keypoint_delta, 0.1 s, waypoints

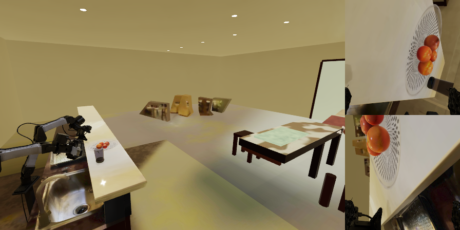R -712 566 1174, 35 46 82, -19 89 -41, 94. L -777 543 1413, 80 53 -27, 50 -85 -18, 93. Camera 848, 0 24 97, 100 0 0

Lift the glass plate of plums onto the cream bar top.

R500468478522485490519490504 L494486491499472487513490484
